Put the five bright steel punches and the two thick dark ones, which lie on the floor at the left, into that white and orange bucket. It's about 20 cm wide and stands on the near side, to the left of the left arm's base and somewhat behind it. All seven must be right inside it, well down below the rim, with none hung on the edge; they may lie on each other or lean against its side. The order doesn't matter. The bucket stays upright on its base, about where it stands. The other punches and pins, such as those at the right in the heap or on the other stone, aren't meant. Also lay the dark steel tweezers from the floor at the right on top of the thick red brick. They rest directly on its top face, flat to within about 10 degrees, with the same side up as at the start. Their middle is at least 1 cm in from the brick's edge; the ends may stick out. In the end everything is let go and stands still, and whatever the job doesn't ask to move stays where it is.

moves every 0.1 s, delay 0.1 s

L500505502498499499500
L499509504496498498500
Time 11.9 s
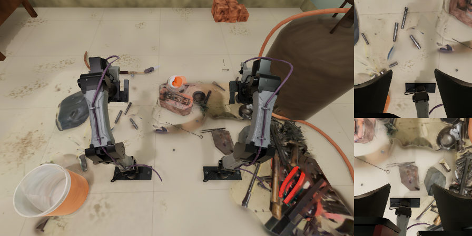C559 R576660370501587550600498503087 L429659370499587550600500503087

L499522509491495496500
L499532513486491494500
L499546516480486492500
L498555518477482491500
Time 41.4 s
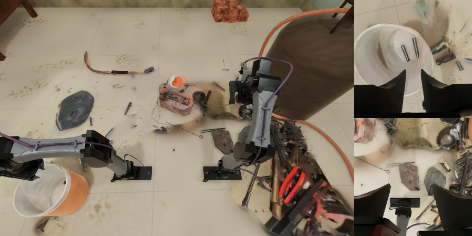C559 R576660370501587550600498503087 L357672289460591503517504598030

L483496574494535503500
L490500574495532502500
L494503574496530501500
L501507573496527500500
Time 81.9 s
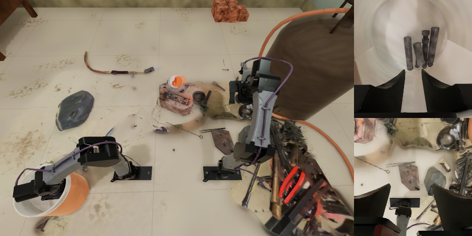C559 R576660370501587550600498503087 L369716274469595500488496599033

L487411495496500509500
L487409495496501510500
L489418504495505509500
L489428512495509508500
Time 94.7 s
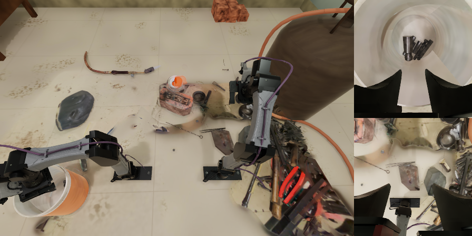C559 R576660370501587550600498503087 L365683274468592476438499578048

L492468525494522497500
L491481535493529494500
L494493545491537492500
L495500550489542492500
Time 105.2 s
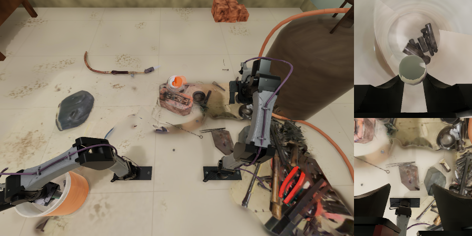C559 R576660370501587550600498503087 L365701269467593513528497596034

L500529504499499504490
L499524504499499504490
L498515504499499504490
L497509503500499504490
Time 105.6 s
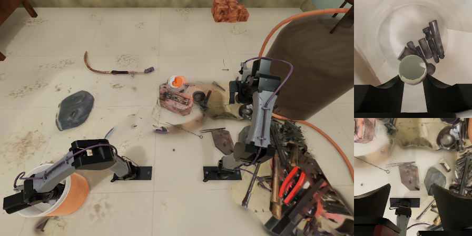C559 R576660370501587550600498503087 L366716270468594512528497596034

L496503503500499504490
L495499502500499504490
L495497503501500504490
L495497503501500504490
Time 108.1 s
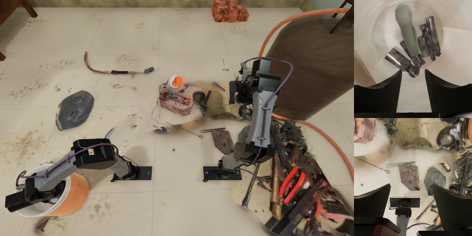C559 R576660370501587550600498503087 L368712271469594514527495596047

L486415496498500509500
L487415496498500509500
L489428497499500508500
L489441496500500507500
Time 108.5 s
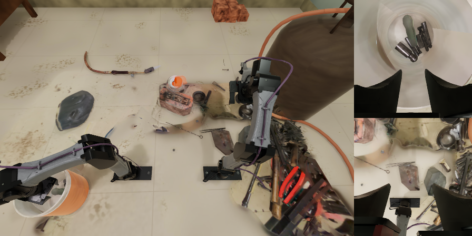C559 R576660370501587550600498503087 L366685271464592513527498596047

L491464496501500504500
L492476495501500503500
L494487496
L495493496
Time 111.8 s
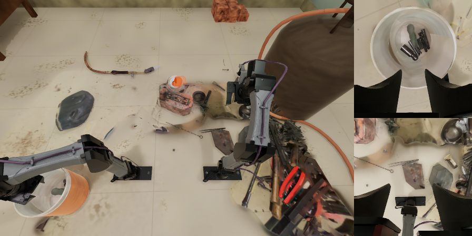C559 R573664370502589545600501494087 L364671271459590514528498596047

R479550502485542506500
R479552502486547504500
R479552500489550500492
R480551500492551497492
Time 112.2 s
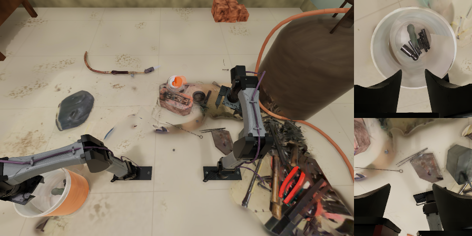C559 R564679370509596527591503459086 L364671271459590514528498596047

R483549499497552493483
R486548498500553490487
R490546497504551487480
R494546498507549485487
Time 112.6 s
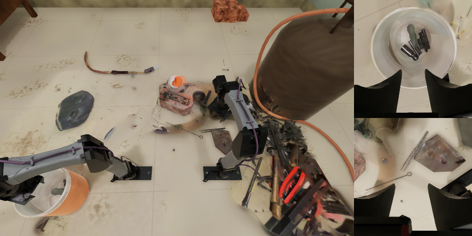C559 R556695367523596513563495423065 L364671271459590514528498596047

R498544499509542485485
R501542500509536486492
R504535501508526488493
R506531501506519490500
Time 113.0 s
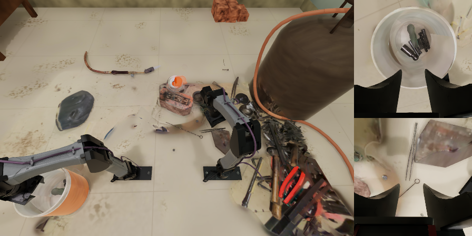C559 R553709366537593506530494405048 L364671271459590514528498596047

R507522501504511492500
R507517500502506494500
R506511500501503495500
R505508499500501495500
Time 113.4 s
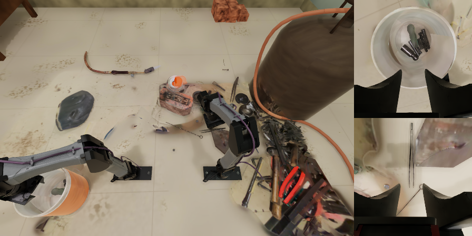C559 R553715366541591505518498402046 L364671271459590514528498596047

R505506499500501495500
R505505499500500496500
R505505499499500496500
R505505499499500496500
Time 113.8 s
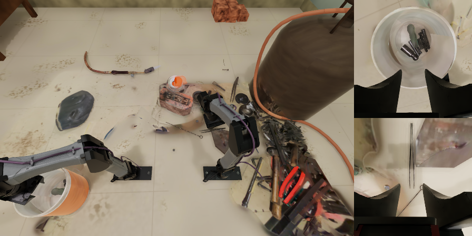C559 R553716366542591506517498401046 L364671271459590514528498596047

R505505499499500496500
R505505499499500496500
R505505499499500496500
R505505499499500496500
R504504499499500496500
R503502500
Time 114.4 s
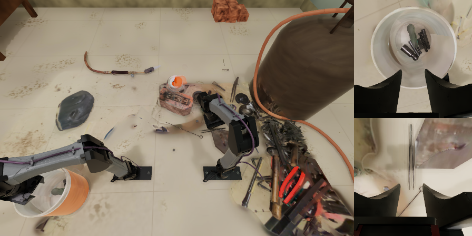C559 R554716366543590505517497401046 L364671271459590514528498596047

hold
hold
hold
hold
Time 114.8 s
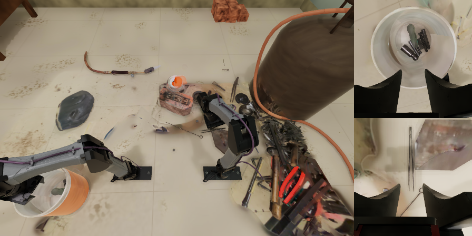C559 R554717366545589505516497401046 L364671271459590514528498596047

R499507500
R499514500
R498527498
R498536497
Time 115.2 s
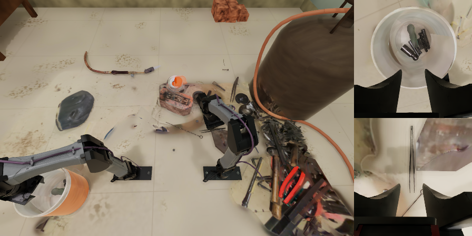C559 R554720367545589506517498401046 L364671271459590514528498596047

R499537496
R500533495499501500500
R500522496
R500515496
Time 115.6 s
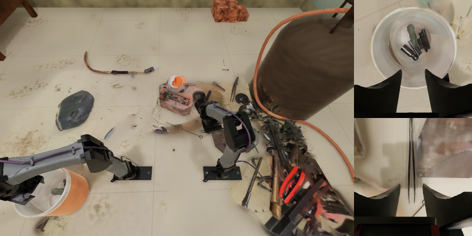C559 R554732366545589506516498401046 L364671271459590514528498596047

R500507498499500500460
R499505498499500501460
R499504498499501501474
R500500500500500500500
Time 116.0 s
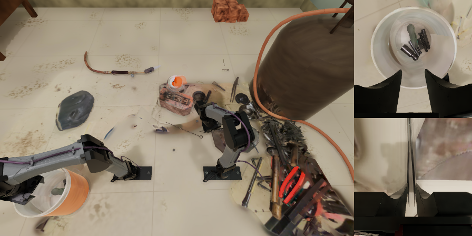C559 R554733366546589506517497401016 L364671271459590514528498596047

R500500500
hold
R500500501501500500514
hold
R500500499500500500496
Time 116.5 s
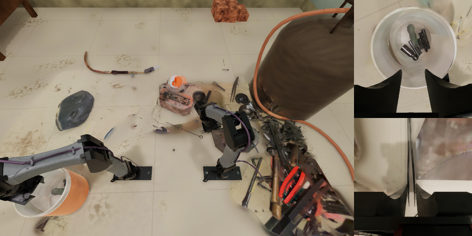C559 R554733366546588506517498401022 L364671271459590514528498596047

R500500499499500500487
R500500499499500500492
hold
hold
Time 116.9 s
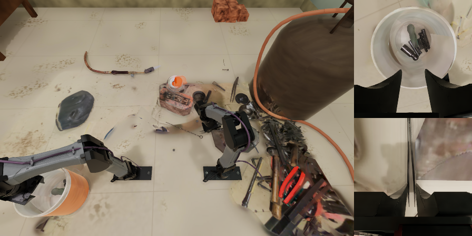C559 R554733366547588506517497401016 L364671271459590514528498596047

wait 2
R499500501500500500484
R499500501500500500484
R499500501500500500485
hold
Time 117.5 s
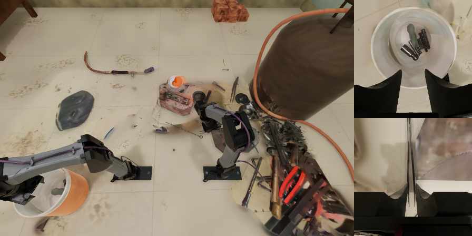C559 R554733366547588506517497401016 L364671271459590514528498596047

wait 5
R499496501
R499492502
R497480505500499501490
R495469509501498501490
R488454516502492501490
R482444522503487502490
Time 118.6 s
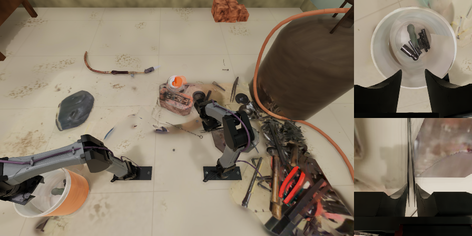C559 R554728365548588503517494402016 L364671271459590514528498596047

R474436530505478503490
R470434531504471503490
R468441530503463502490
R468449530502458501490
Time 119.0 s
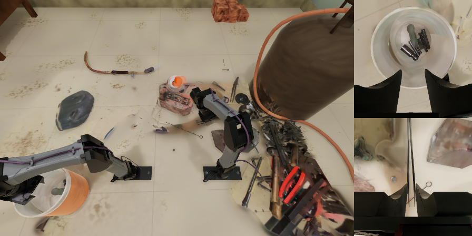C559 R545710374543589515537498407016 L364671271459590514528498596047

R471465526499454498490
R472476524498451498490
R473486523498449498490
R472489522498447498490
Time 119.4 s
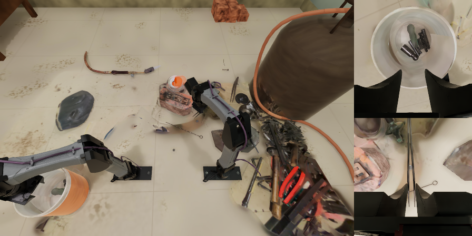C559 R536701384533588534573500431016 L364671271459590514528498596047

R472491520497446498490
R471491520498445498490
R470491521498444499490
R469490522499444500490
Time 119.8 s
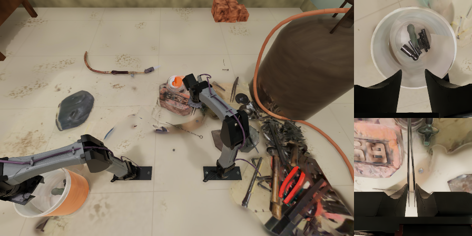C559 R528701391515589544597497474016 L364671271459590514528498596047

R468490523500444501490
R468489523501444502490
R468490523501447503490
R470492525502451504490
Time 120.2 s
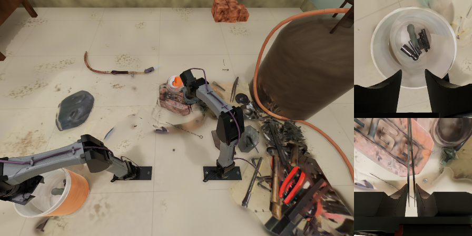C559 R518702397492590542596496527016 L364671271459590514528498596047

R473497523502459504490
R476502519502466504490
R480505515502476504490
R484506513503483504490
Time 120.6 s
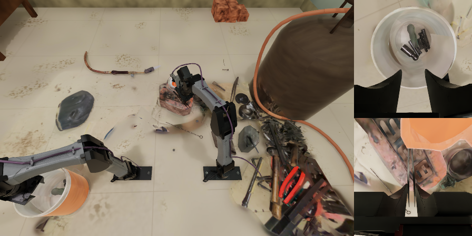C559 R510705403478591535580496560016 L364671271459590514528498596047

R487503512503489505490
R489500509503493505490
R492498506502495505490
R493498504502496505490
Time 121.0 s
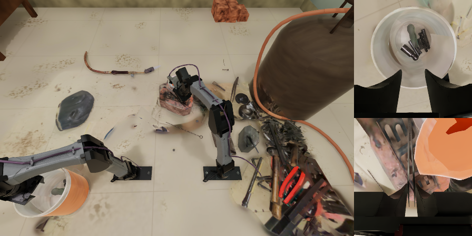C559 R508709406474590534574496567016 L364671271459590514528498596047

R495497502501497504490
R496498499500497504490
R497498498499497503490
R497498498499497503490
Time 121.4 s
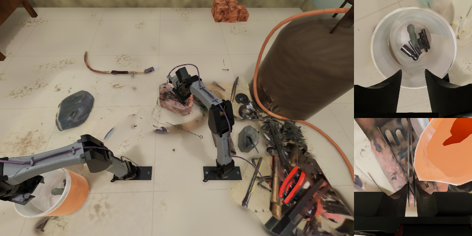C559 R507709407473589536574495567016 L364671271459590514528498596047

R497497499500497503490
R497497499500497503490
R497498499500497503490
R498498499499497503490
R498498499499497503490
R497497499500497503490
R497497499500497503490
R497497499500497503490
R498497499500497503490
R498497499500498503490
R497497499500498503490
R497497499500498503490
R497497499500498503490
R498497499500498503490
R498497499500498503490
R498497499500498503490
R498496499500498503490
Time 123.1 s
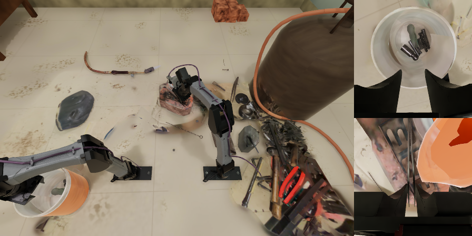C559 R507710407472589535573496568016 L364671271459590514528498596047

R498496499500498503490
R498496499
R498496500
R499496500
R499496500500499502520
R499496500500499502520
R499496500500499502517
R499496500
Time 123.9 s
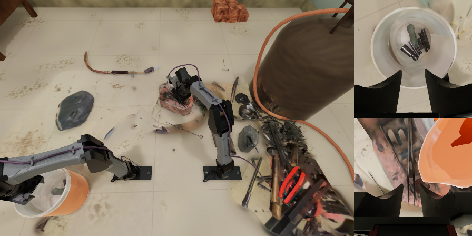C559 R506710407472589535573497568034 L364671271459590514528498596047

R499496500
R499496500
R499496500
R501492500
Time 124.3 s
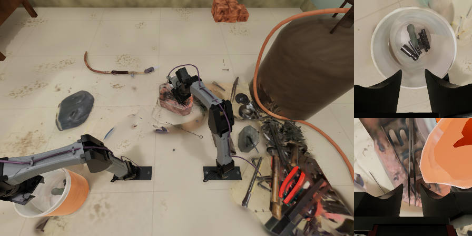C559 R506710407471589534573498569035 L364671271459590514528498596047

R502488500
R505477495
R507464492
R511450484504500502500
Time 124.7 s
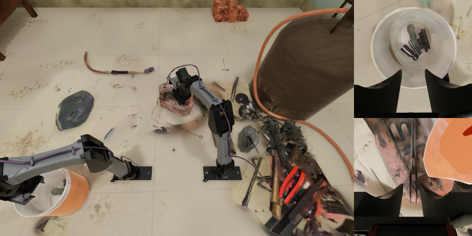C559 R507710404472591530572499569035 L364671271459590514528498596047

R514435478506500503500
R515429474508500504500
R515434473508500504500
R512450479507500503500
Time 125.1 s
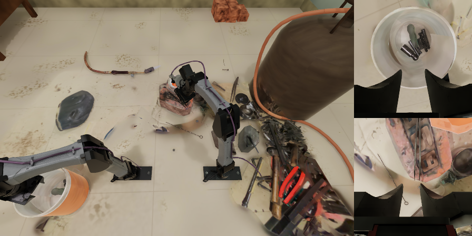C559 R512696396472591530572500569035 L364671271459590514528498596047

R510466484505500502500
R506480491503500501500
R505487495
R504489497
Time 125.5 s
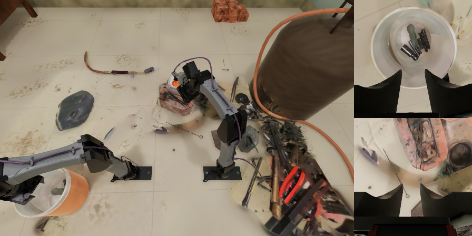C559 R514688391470590533572499569035 L364671271459590514528498596047

R503489498503501501500
R503489498503501501500
R503489498503501501500
R503489498503501501500
R503489498503501501500
R503489498503501501500
R503489498503501501500
R503490498
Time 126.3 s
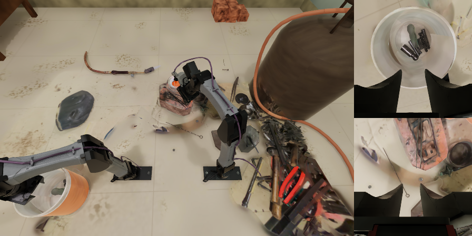C559 R514687391470590533572498569035 L364671271459590514528498596047

R502494499
hold
R501502500
R501502500
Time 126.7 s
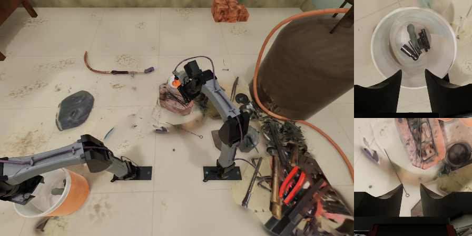C559 R515684390469588535572498569035 L364671271459590514528498596047

R501502500
R501502500
R501502500
R501502500
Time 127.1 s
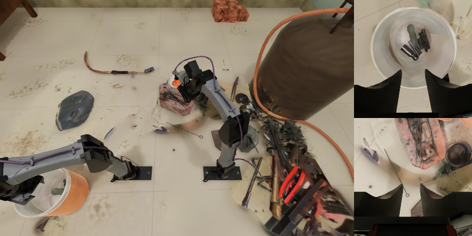C559 R515684390469588535572498569035 L364671271459590514528498596047

R501502500
R501502500
R501502500
hold
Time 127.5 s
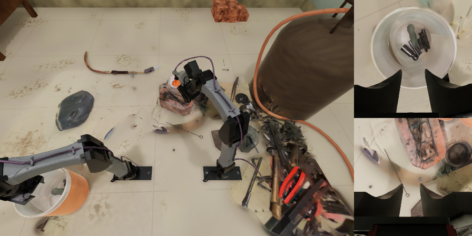C559 R515684390469589535572498569035 L364671271459590514528498596047

hold
hold
hold
hold
